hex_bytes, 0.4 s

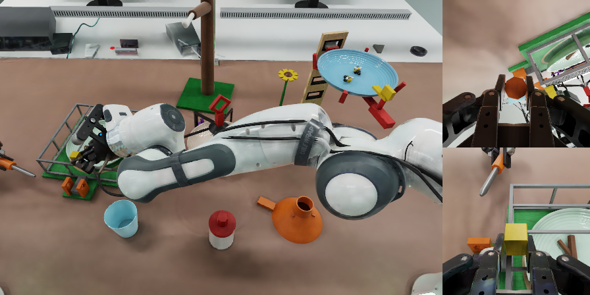R -371 632 485, -80 58 11, 14 0 99, 22. L -583 651 482, 81 58 -12, 38 -35 85, 23. Camera 728, 2 76 65, 100 -3 0

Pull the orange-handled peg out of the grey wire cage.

800800800800800800FFE9FD91563EB7476D864FEF
